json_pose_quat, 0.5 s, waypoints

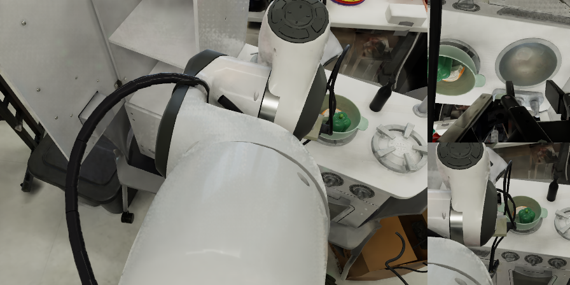R 635 -213 441, 35 -18 -92, 45 89 0, 43. Camera 207 12 1034, 51 -11 -86, -21 -98 0
{"arm": {"position": [0.635, -0.213, 0.441], "rotation": [0.194, 0.228, 0.953, -0.047], "gripper": 0.043}}

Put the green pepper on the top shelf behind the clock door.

{"arm": {"position": [0.624, -0.292, 0.420], "rotation": [0.243, 0.072, 0.967, -0.007], "gripper": 0.049}}
